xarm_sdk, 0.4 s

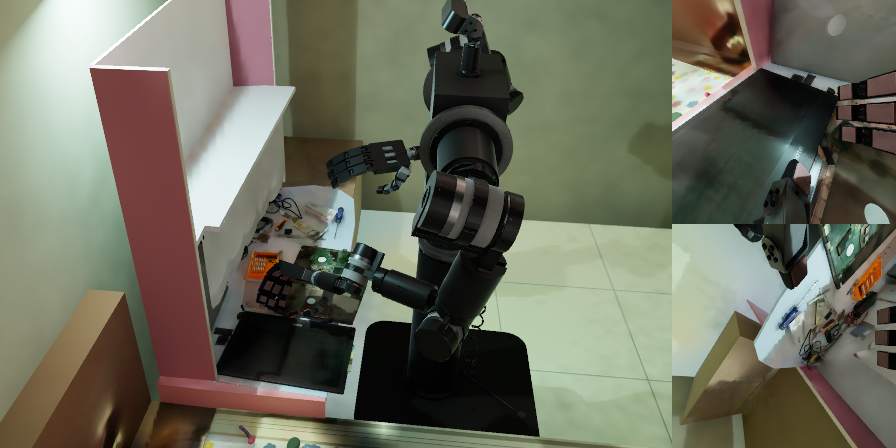R 274 -423 177, 31 67 -67, 94 -34 9, 117, tips -36 85 166, 68 209 226, 63 236 201, 63 256 169. L 440 139 53, -14 -37 -92, -99 2 14, 88, tips -28 -96 159, 6 -184 189, -3 -212 168, -3 -230 138. Camera 117 1550 1361, 12 -82 -56, -99 -14 0
right.set_servo_cartesian([274.0, -423.3, 177.4, 172.0, -47.3, 76.1])
right.set_gripper_position(850)
right.move_thumb(-35.9, 85.4, 166.2)
right.move_index(67.5, 209.2, 225.8)
right.move_middle(63.5, 236.2, 200.6)
right.move_ring(63.0, 256.1, 169.0)
left.set_servo_cartesian([440.0, 138.7, 52.5, 171.3, -21.9, -88.1])
left.set_gripper_position(616)
left.move_thumb(-28.5, -95.8, 158.8)
left.move_index(6.1, -184.1, 188.9)
left.move_middle(-2.7, -212.3, 168.1)
left.move_ring(-3.3, -230.2, 137.9)

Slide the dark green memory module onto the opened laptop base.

right.set_servo_cartesian([274.1, -423.2, 177.5, 171.9, -47.3, 76.2])
right.set_gripper_position(849)
right.move_thumb(-35.8, 85.5, 166.1)
right.move_index(67.2, 209.1, 225.7)
right.move_middle(63.0, 236.1, 200.5)
right.move_ring(62.6, 256.0, 168.9)
left.set_servo_cartesian([439.7, 134.0, 52.5, 171.3, -21.9, -88.5])
left.set_gripper_position(611)
left.move_thumb(-28.3, -96.1, 158.2)
left.move_index(6.0, -184.1, 189.0)
left.move_middle(-3.1, -211.9, 167.9)
left.move_ring(-3.8, -229.8, 137.7)
